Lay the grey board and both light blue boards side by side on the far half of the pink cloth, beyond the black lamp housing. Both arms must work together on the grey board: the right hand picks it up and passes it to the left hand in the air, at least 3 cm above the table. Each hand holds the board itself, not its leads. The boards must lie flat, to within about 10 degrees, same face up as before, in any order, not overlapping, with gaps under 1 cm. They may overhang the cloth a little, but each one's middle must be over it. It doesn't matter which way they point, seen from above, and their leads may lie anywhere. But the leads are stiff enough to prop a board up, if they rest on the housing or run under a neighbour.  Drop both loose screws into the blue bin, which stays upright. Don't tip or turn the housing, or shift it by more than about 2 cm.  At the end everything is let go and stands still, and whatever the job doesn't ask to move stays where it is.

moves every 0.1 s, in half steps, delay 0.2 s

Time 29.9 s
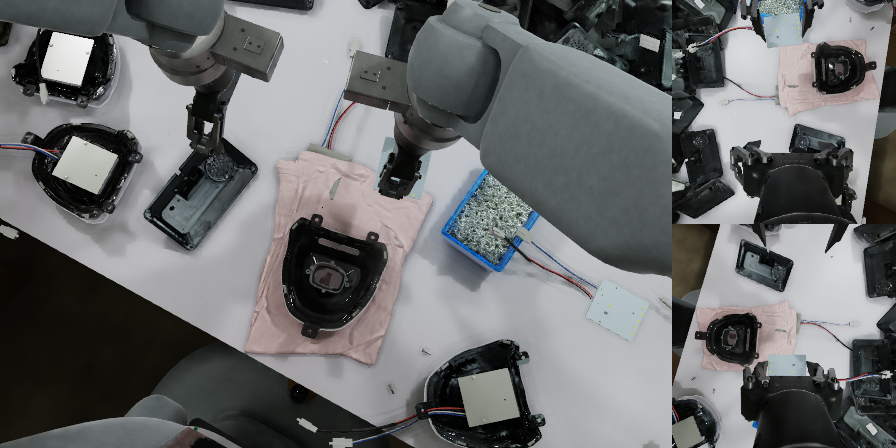C577 R516701313488599508520495598069e570576254 L473697330507600503462505408100e421546304

R482548505e480526525
R484546504e476520523
R493542504
R492538502
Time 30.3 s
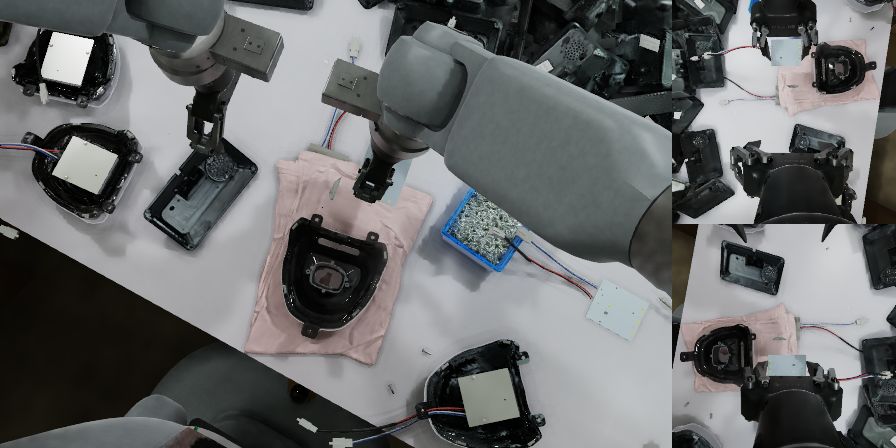C577 R510711314488599508528496596069e568584259 L473697330507600503462505408100e421546304

R492534502
R492532502
R494530501
R494528501
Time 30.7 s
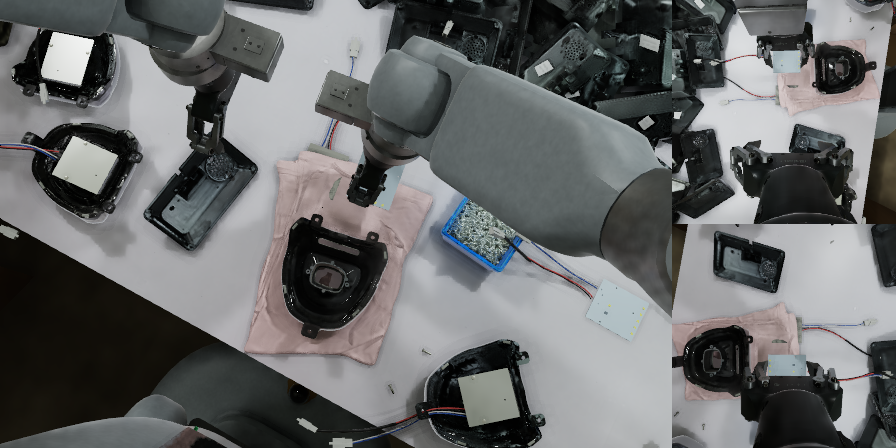C577 R509718314488599508528496596069e565589262 L473697330507600503462505408100e421546304

R494524501
R495522503
R497520502
R497520502
